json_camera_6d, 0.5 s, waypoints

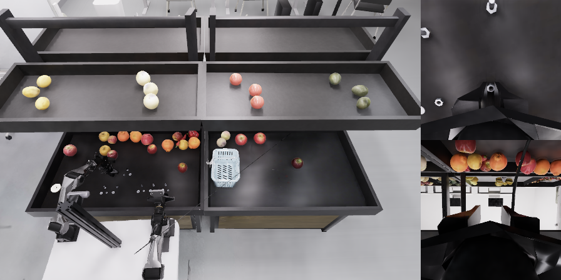R -295 310 1456, -3 -55 83, -100 3 -1, 29. L -755 269 1813, 0 61 79, -96 -21 17, 12. Camera 1627, 0 -60 -80
{"right": {"position": [-0.295, 0.310, 1.456], "rotation": [0.017, 0.833, 0.552, -0.999, 0.030, -0.014], "gripper": 0.029}, "left": {"position": [-0.755, 0.269, 1.813], "rotation": [-0.264, 0.764, -0.588, -0.964, -0.206, 0.165], "gripper": 0.012}}

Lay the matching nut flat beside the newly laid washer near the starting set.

{"right": {"position": [-0.295, 0.310, 1.456], "rotation": [0.016, 0.833, 0.552, -0.999, 0.029, -0.014], "gripper": 0.030}, "left": {"position": [-0.701, 0.318, 1.722], "rotation": [-0.446, 0.705, -0.551, -0.895, -0.346, 0.281], "gripper": 0.000}}
